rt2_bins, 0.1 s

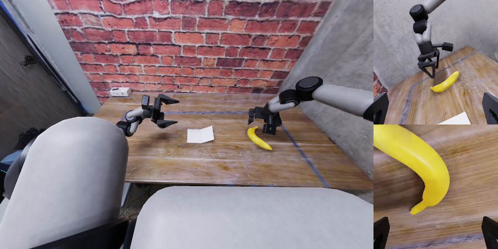R 503 -309 107, 19 -4 -98, 25 97 1, 89. L 456 109 228, -13 -98 12, -87 6 -48, 89. Base. Camera 66 58 550, 70 1 -72, 1 -100 0

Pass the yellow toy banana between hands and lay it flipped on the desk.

1 128 128 128 128 128 128 0 128 128 128 128 128 128 0 128 128 128
